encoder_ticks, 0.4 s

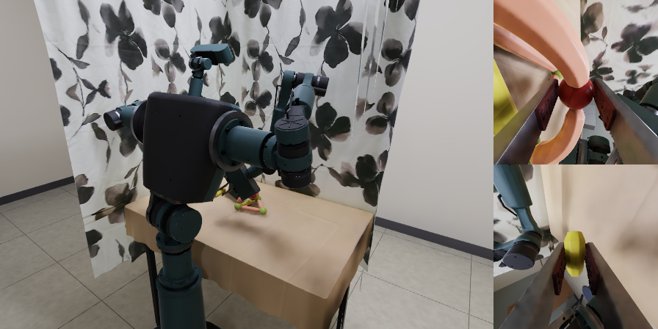R joints 32 113 105 98 95 42 -80, 214 69 132, -24 75 -62, 11 -61 -78, 17. L joints -118 -117 87 -86 -51 102 -3, 368 39 69, -16 -96 -21, -3 -21 98, 33. Camera -573 -728 656, 72 61 -34, 65 -76 0
2407,3337,3248,3168,3129,2527,1136,17,705,718,3036,1072,1466,3205,2009,33

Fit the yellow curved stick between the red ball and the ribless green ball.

2463,3374,3186,3071,2906,2375,908,2,705,718,3036,1072,1466,3205,2009,21
